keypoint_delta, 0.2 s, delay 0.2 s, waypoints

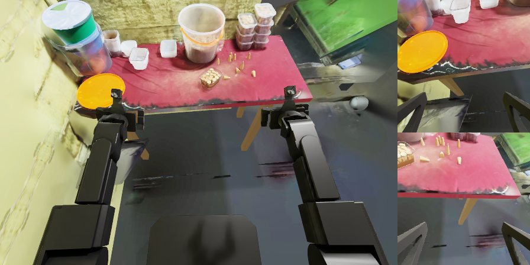R 287 519 387, 7 56 83, 99 -14 1, 100. L -266 523 378, -12 56 82, 98 17 3, 99. Base. Camera 654, 0 87 49, 100 0 0

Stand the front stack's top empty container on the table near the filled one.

R499500500506500500497501499 L500500500500500500500500500 B519501500
